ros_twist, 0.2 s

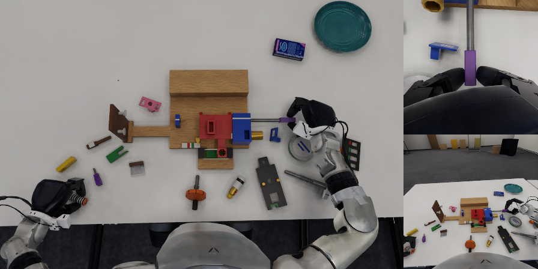R 374 -222 39, 7 50 -86, 100 2 9, 13, tips -19 70 118, -18 99 118, -53 46 56. L 142 360 9, -10 -27 -96, 94 -33 0, 18, tips 6 71 122, 12 104 121, 51 52 62. Camera 147 23 832, 22 1 -98, 3 -100 0

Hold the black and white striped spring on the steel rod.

right_twist: {linear: {x: 0.000, y: 0.000, z: 0.000}, angular: {x: 0.00, y: 0.00, z: 0.00}}
right_gripper: {position: 0.000}
right_thumb: {thumb_x: 0.000, thumb_y: 0.000, thumb_z: 0.000}
right_index: {index_x: 0.000, index_y: 0.000, index_z: 0.000}
right_middle: {middle_x: 0.000, middle_y: 0.000, middle_z: 0.000}
left_twist: {linear: {x: 0.000, y: 0.000, z: 0.004}, angular: {x: 0.00, y: 0.00, z: 0.00}}
left_gripper: {position: 0.001}
left_thumb: {thumb_x: 0.000, thumb_y: 0.000, thumb_z: 0.000}
left_index: {index_x: 0.000, index_y: 0.000, index_z: 0.000}
left_middle: {middle_x: 0.000, middle_y: 0.000, middle_z: 0.000}
